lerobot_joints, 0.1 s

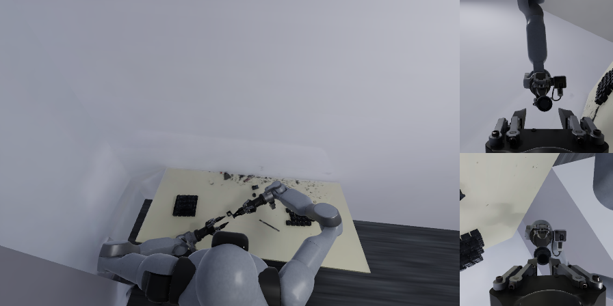R joints 24 52 -91 72 -95 -3 77, 383 -30 193, -49 83 -27, -81 -33 48, 18. L joints 41 -31 52 -99 35 -24 -54, 345 33 176, 49 -83 25, -32 -44 -84, 50. Camera -71 4 1266, 65 4 -76, 9 -99 3
{"right_j1.pos": 23.5, "right_j2.pos": 51.6, "right_j3.pos": -91.0, "right_j4.pos": 71.8, "right_j5.pos": -94.7, "right_j6.pos": -3.3, "right_j7.pos": 77.2, "right_grip.pos": 20, "left_j1.pos": 40.6, "left_j2.pos": -30.9, "left_j3.pos": 51.7, "left_j4.pos": -99.3, "left_j5.pos": 35.1, "left_j6.pos": -24.0, "left_j7.pos": -53.7, "left_grip.pos": 55}

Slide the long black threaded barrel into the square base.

{"right_j1.pos": 23.6, "right_j2.pos": 51.5, "right_j3.pos": -90.9, "right_j4.pos": 72.0, "right_j5.pos": -94.5, "right_j6.pos": -3.1, "right_j7.pos": 77.0, "right_grip.pos": 12, "left_j1.pos": 40.5, "left_j2.pos": -31.0, "left_j3.pos": 51.7, "left_j4.pos": -99.2, "left_j5.pos": 35.2, "left_j6.pos": -23.8, "left_j7.pos": -53.6, "left_grip.pos": 56}
